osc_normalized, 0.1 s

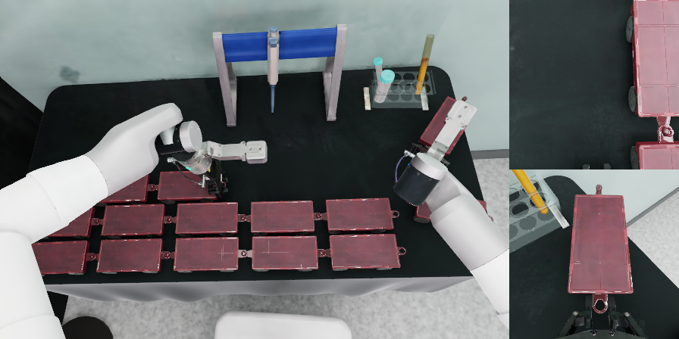R 541 -344 77, 57 -41 -71, -57 -82 2, 18. L 464 158 38, 1 -23 -97, -100 -6 0, 18. Camera 142 2 886, 39 8 -92, 5 -100 -7

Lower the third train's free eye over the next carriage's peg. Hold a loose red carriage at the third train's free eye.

[-0.050, -0.036, 0.008, -0.026, 0.024, 0.097, 1.00, 0.000, 0.000, 0.000, 0.000, 0.000, 0.000, 1.00]
